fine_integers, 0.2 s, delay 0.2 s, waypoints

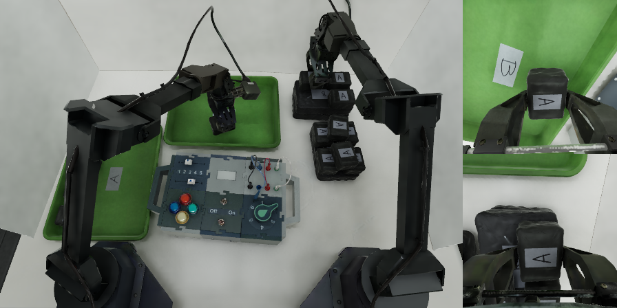R 580 -231 104, 4 1 -100, 100 -1 4, 53. L 445 51 62, 0 0 -100, -94 -33 0, 52. Camera -3 0 746, 44 3 -90, 1 -100 -2
57954,-23066,10385,22153,21995,557,5298,44549,5108,6168,25586,-18217,-4,5238

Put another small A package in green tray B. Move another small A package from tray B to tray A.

53957,-14382,12121,20955,23075,538,3500,42894,16765,8274,24868,-19216,-44,3478
